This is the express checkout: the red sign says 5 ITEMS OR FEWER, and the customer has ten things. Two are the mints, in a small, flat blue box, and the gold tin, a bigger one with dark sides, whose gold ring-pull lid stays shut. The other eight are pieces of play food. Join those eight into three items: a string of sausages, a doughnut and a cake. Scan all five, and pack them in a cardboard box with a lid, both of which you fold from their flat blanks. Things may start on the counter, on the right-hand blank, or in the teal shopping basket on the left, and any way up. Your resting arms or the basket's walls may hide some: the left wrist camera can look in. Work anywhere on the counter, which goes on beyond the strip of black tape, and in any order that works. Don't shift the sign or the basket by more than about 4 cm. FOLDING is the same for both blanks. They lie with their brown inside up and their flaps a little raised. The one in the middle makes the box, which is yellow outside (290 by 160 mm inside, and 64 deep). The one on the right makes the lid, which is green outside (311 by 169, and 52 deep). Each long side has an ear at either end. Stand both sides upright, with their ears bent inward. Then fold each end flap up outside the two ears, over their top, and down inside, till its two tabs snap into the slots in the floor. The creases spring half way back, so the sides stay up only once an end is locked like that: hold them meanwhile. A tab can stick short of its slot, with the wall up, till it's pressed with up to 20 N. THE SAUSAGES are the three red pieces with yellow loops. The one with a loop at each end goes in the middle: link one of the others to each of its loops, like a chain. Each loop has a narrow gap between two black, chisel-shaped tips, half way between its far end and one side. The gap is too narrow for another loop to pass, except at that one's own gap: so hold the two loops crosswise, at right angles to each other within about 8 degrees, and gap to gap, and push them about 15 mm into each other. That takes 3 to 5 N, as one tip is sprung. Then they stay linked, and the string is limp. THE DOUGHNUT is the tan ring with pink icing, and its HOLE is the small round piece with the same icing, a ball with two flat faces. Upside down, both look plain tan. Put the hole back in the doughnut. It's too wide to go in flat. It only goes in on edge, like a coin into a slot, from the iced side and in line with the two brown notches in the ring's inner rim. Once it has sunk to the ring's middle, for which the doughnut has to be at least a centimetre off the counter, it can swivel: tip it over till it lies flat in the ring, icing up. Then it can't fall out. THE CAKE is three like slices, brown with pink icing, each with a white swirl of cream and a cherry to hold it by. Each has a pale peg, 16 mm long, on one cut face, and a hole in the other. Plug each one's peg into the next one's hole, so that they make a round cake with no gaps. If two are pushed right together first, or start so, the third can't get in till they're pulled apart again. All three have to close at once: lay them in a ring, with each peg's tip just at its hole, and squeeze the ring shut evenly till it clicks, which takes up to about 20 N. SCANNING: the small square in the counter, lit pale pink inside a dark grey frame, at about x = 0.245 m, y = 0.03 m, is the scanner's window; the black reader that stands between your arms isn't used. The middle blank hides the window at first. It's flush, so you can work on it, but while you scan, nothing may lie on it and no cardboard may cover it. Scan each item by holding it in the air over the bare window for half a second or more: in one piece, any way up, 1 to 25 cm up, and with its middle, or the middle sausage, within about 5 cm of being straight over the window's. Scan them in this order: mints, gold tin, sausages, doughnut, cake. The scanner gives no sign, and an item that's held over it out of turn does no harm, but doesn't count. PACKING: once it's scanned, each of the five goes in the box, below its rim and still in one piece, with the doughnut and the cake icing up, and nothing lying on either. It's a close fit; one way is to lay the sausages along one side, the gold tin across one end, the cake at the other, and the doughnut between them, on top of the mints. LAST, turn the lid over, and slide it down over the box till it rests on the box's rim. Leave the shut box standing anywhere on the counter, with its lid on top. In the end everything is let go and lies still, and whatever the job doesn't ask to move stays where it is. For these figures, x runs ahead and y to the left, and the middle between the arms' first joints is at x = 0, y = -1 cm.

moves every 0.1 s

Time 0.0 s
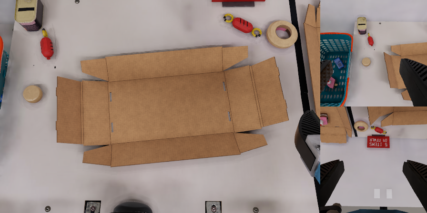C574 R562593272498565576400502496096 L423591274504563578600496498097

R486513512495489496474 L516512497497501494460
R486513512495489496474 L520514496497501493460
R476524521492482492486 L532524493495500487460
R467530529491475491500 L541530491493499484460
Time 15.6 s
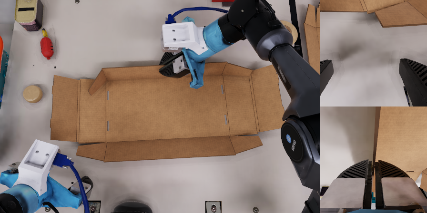C574 R500659319439579491510496401003 L444663256511594532595499469095

L501496516
L501492525
L503489530
L506490523502502499500
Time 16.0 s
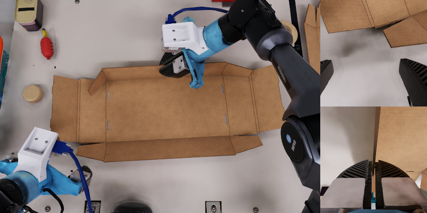C574 R500659319439579491510496401003 L444661262510594532595501470095

L505492520
L504493518
L504493518
L504494516
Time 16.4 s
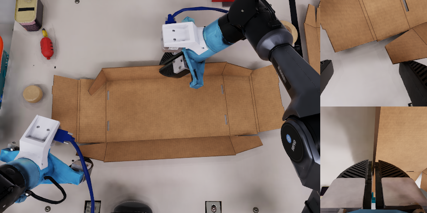C574 R500659319439579491510496401003 L444660267509595531595501469095

L504495514
L504495513
L504494514
L504493514503500499500
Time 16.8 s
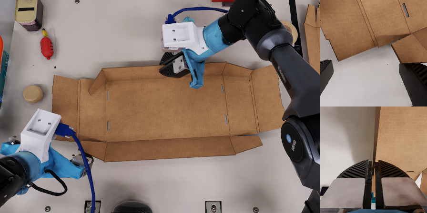C574 R500659319439579491510496401003 L444659269509595531595501468095

L504494514503500499500
L503495511
L503496509
L503496507
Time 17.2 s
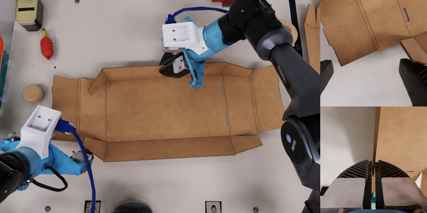C574 R500659319439579491510496401003 L444659270509595531595501468095

L504497507
L503497506
L504497507
L504496507
L503496506
L503497506
L503497506
L503497506
L503497506
L503497506
L503497506
L502497505
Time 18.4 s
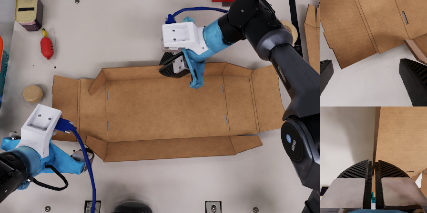C574 R500659319439579491510496401003 L445658271510594532595501468095

L502498503
hold
hold
hold
L500502499501507497500
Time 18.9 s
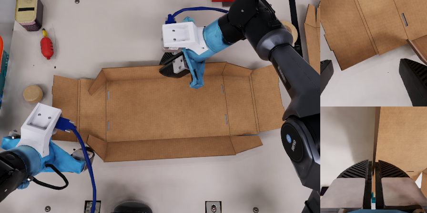C574 R500659319439579491510496401003 L445658272511594533595501468095

L500504496501515495500
L500506492502522493500
L500507487502525493500
L501508486503526493500
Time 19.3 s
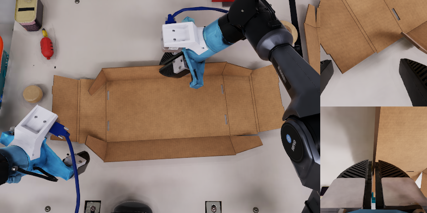C574 R500659319439579491510496401003 L444659271523592531588495452095

L502507486504527493500
L503507485504527492500
L505507483504527492500
L512507484502521493500
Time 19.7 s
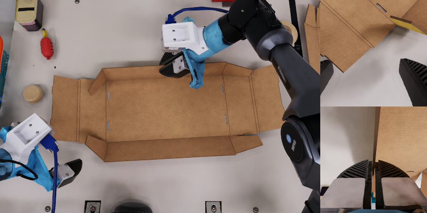C574 R500659319439579491510496401003 L443660270539587529569494428095

L518507485499514494500
L522506487496507494500
L523505488495504495500
L517504489495503496500
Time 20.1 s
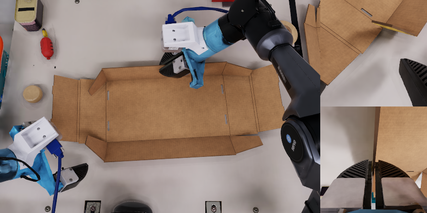C574 R500659319439579491510496401003 L448661268545586526563491423095

L511504491496502498500
L512497492500501502500
L516490493505501506500
L516488495507501512500
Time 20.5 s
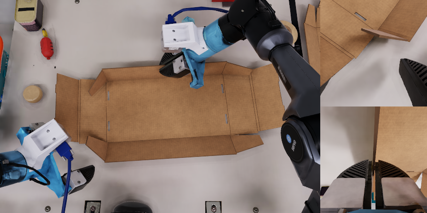C574 R500659319439579491511497401003 L452660267541587527563495422095

L514489497509500517500
L510493498510498520500
L506495500511497521500
L505497502513496521500
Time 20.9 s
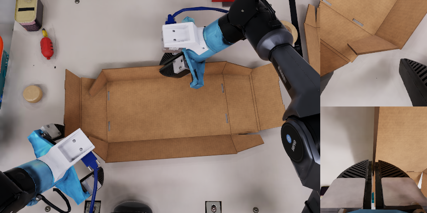C574 R500659319439579491511497401003 L456658267521590537561517423095

L502500503513495522500
L500501503513495522500
L500501504513495522500
L499499509508489515500
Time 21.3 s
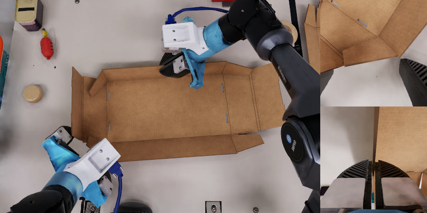C574 R500659319439579491511497401003 L458659268498587549558541429095

L498497515503482507500
L498494517497483498500
L497493517492486493500
L496493519488491489500
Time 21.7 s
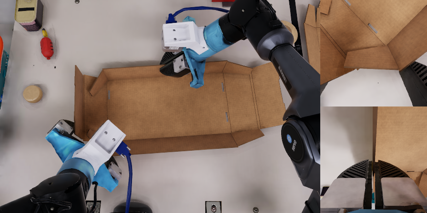C574 R500659319439579491510497401003 L459658273493590544571536439095

L498493521487496487500
L499494526487499485500
L500494530488501484500
R499500498 L508493523495502492500
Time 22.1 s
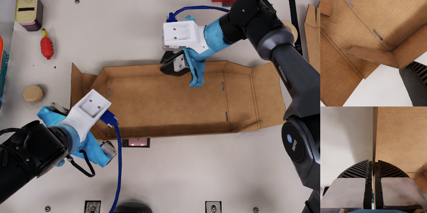C574 R500659320439579493508497400003 L458657280505596527577514438095

R499500497 L517491516503502501500
R499500496 L522490510509501506500
R498500495 L524489508511500508500
R498500495 L525489507512500508500
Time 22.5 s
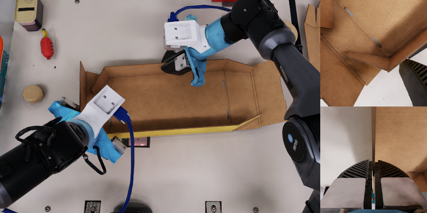C574 R501659321439579493508498400002 L462656282499595531575521438095

R497500494 L527489506512500508500
R497500494 L529490507509500504500
R496500494 L530491507506500500500
R496500494 L530494506503501496500
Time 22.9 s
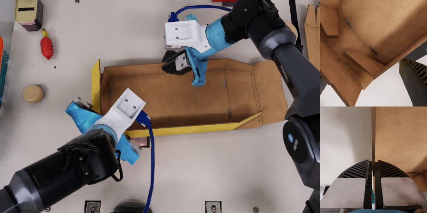C574 R501659321439579494509499400002 L470654283490592538574533441095

R496500494497499501499 L530496505501502494500
R496500494497499501499 L526500502497502490500
R496500494497499501499 L523504499492502485500
R496500494497499501499 L515502497490507484493
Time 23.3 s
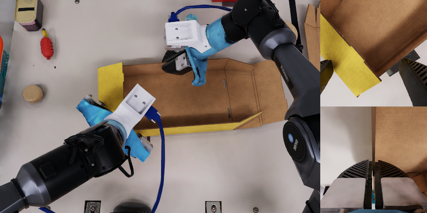C574 R501659321439579494509499400002 L476654283499594534575523438095

R496500493497499501499 L507498494489511484493
R496500493497499501499 L503496492489514484495
R496500494497499501499 L499497490488516485500
R496500493497499501499 L497497488488517486500
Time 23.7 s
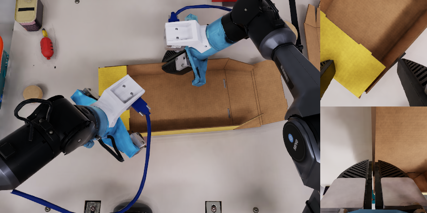C574 R501659321439579494509499400002 L477651283521595522568502427089

R496500493497499501499 L495498486488517487500
R496500493497499501499 L493502486490518492470
R496500493497499501499 L490505487492519497470
R496500494497499501499 L490506488493520500483
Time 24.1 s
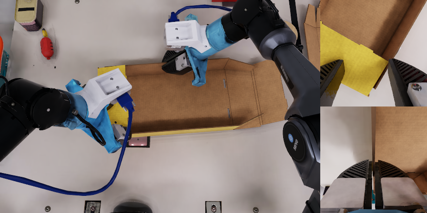C574 R501659321439579494509499400002 L475649284534593512554491416061

R496500494 L490507489493520501500
R497500494 L490507490493520501500
R497500494 L489507491493520501500
R496500494 L492507491494514501500
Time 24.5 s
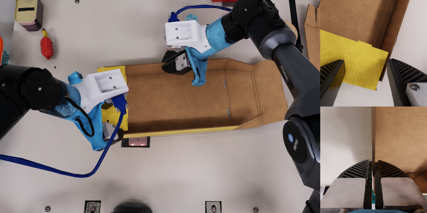C574 R501659321439579494509499400002 L473649284536593502537488408060

R496500494 L494508493499507503475
R497500494 L495509496504501505475
R497500494 L494510498507498506486
R497500495 L495510497509498507500
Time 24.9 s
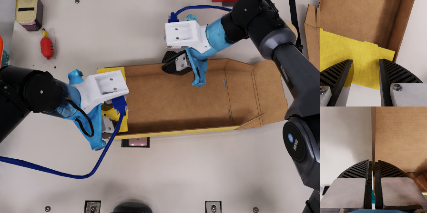C574 R501659321439579493510499400002 L472650285533594508536495407035

R497500495 L495509496506499505500
R497500495 L495508495502500504500
R497500495 L494507493
R497500495 L495507491
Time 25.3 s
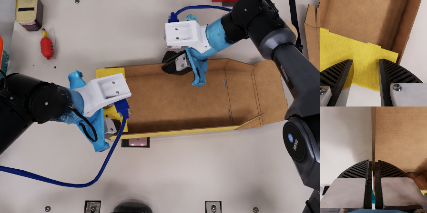C574 R501659321439579493510499400002 L472651286531594513538501407035

R497500496 L495507491498501502500
R497500496 L495507491498501502500
R497500496 L495506491498501502500
R497500496 L495506491498501502500
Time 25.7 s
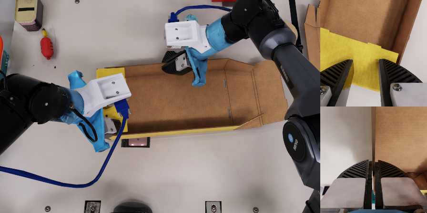C574 R501659321439579493510499400002 L472651286531594514538501407035

R497500496 L495507491498501502500
R497500496 L495507491498501502500
R497500496 L495506491498501502500
R498500496 L495506491498501503500
R498500496 L495506491498501503500
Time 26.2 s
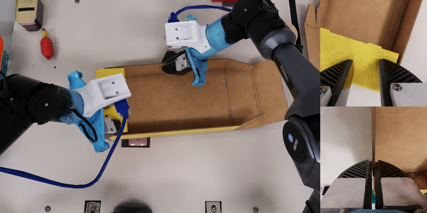C574 R501659320439579493510499400002 L472651286531594514538502407035

R498500497 L495506491498501502500
R498500497 L495506491498502502500
R498500498 L495506491498502502500
R498500498 L495506491497502502500
R498500498 L495506491497501502500
R498500498 L496506491498501502500
R498500498 L496506491498502502500
R499500498 L495506491498502502500
R499500498 L495506491498502502500
L495506491497501502500
L496506491497501502500
L496506491498501502500
L494505491500495503500
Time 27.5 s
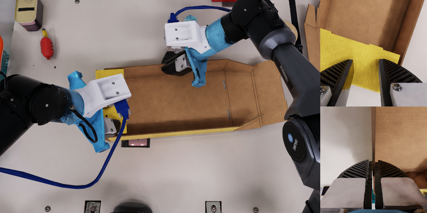C574 R501659320439579492510498401002 L472651286530594515539502408035

L493505491502488505500
L493505491504483506500
R501500503 L493504493505482506500
R502500504 L492503494505481506500
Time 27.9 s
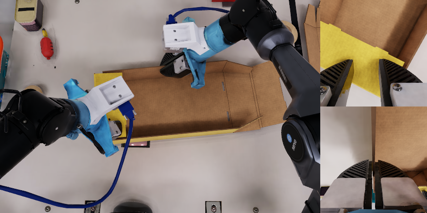C574 R500659318439578490511496401002 L471651286523594523552508415035

R502500504 L491503493505481506500
R502500504 L490503493505480506500
R502500504 L490503493505480506500
R502500504 L487504493501479504540
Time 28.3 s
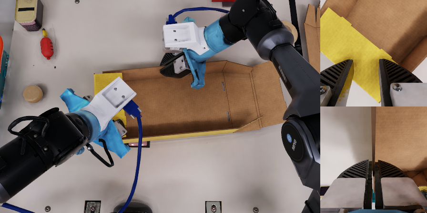C574 R500659318439578490511496401002 L471651286512593536571517432042

R502500504 L484505492498479501540
R502500505 L482506491495479500528
R503500507502502500499 L483506490493479499509
R503500507502502500499 L482506490493479499500
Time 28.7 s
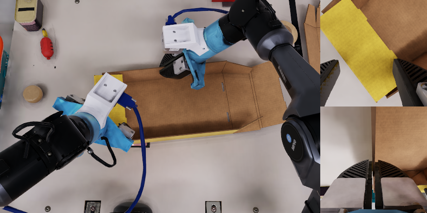C574 R500659318439578489512495401002 L469651286507593536586513450076

R503500507502502500499 L482505491492478499500
R503500506502502499499 L482505492492478498500
R503500506502502499499 L482505492492478498500
R503500506 L486507492491483494500
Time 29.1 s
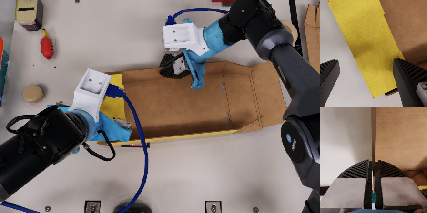C574 R500659318439578489512495401002 L466651286504595531596505471076

R503500506 L490509491490488490500
R503500506 L493510491490492486500
R502500506 L495510490491494484500
R502500506 L496510490491495484500
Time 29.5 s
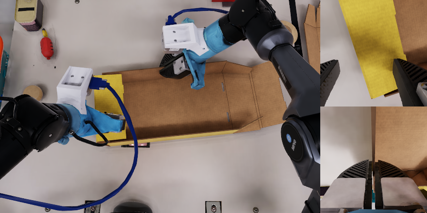C574 R500659318439578489512495401002 L465653285517596524598486484076

R502500506 L496510489491496484500
R502500506 L504507490491497485466
R502500506 L512505490491498486465
R502500505 L517504490491499488478
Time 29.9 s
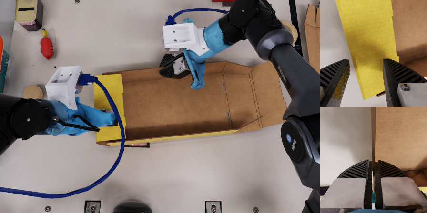C574 R500659318439578489512495401002 L467653285534592518594467491045

R502500505 L519506490491499488495
R502500505 L514506491493500492500
R502500504 L508505491495501496500
R502500504 L504507492496499505490
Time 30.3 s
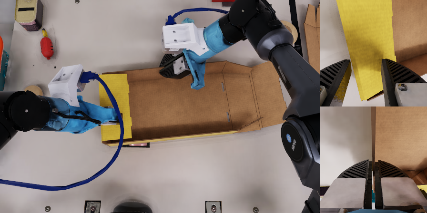C574 R500659318439578489512495401002 L470653285540590515592460495041

R502500504 L502509494495498511490
R502500504 L502510495495496515494
R502500504 L501511495495496518500
R502500504 L500512496495496519500
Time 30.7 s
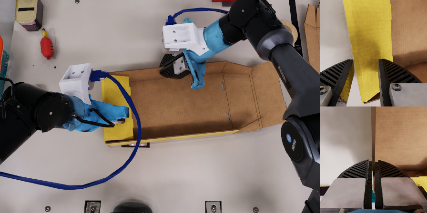C574 R500659318439578489512496401002 L471654286528595515596472500034

R502500504 L499513497495495519500
R501500503 L495518501494497515491
R501500503 L492523505493500512491
R501500503501501500529 L490527507494502512491
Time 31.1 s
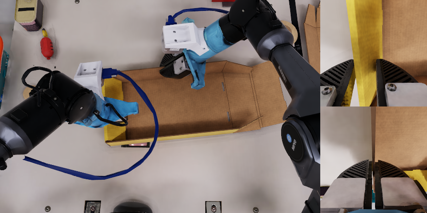C574 R500660318439578489512496401006 L470660288509599510599490506026

R501500503501501500529 L488528507494502513495
R500498502501501500519 L486520503496501510484
R497490502 L486511498497501507486
R496486503503500502500 L488505495498501504483
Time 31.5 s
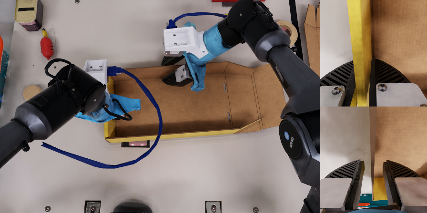C574 R501663318441580489510494401029 L469665291503600508600497506012

R496486504503500503500 L490504494497502503486
R497485504503499503500 L491504493497502503490
R497485504503499503500 L491504493497502504490
R496485504503500503500 L492504492497502503490
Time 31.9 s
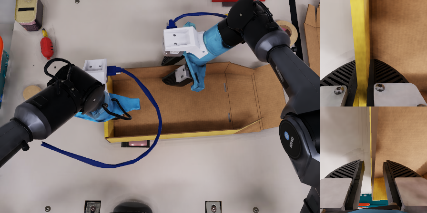C574 R501664318441580489510493401029 L469665291503600508600497506011

R497470504507501504500 L492504492497502503490
R498455504511502505500 L492504492497502503490
R498448505513502506500 L492504492497502503490
R499441507516503507500 L492504492497502503490
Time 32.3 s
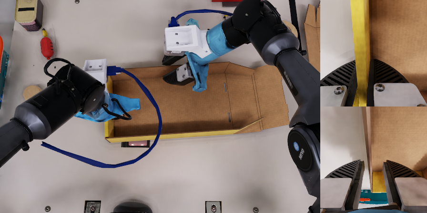C574 R502657317440580495509500400029 L469665291503600508600497506011

R500438507517503508500 L492504493497502503490
R500442506515503508500 L492504492497502503490
R504457508509509504540 L481504499498503503490
R509471509502516500540 L470504505498504503490
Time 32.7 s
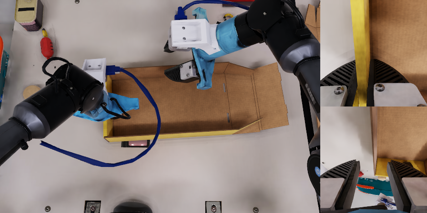C574 R503646318437578505503509400053 L467665292503600508600497505011

R513480509497521498540 L461504509498504504490
R516484509496523496533 L458504510497504504490
R516485508496523496521 L459504510497504503490
R516484508496523496508 L459504510498504503490
